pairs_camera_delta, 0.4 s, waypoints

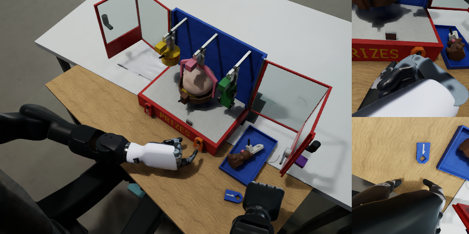R 195 226 755, 1 53 85, 27 -82 50, 43, tips -22 101 165, -25 163 181, -27 98 112, -47 103 114, -63 103 107. L 31 85 866, 64 -16 75, 71 50 -50, 52, tips 48 100 159, 49 174 163, 42 111 102, 62 113 95, 78 117 89. Camera 821, 0 -54 -84

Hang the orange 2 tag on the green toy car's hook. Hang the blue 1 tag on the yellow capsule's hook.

R: position x=+0 y=+1 z=+0 rotation rx=-0.2 ry=-0.1 rz=+0.0 grip=+5 thumb thumb_x=+0 thumb_y=+0 thumb_z=+0 index index_x=+0 index_y=+0 index_z=+0 little little_x=+0 little_y=+0 little_z=+0 | L: position x=+10 y=+7 z=-4 rotation rx=+6.2 ry=-0.5 rz=+0.7 grip=-4 thumb thumb_x=+0 thumb_y=+0 thumb_z=+0 index index_x=+0 index_y=+0 index_z=+0
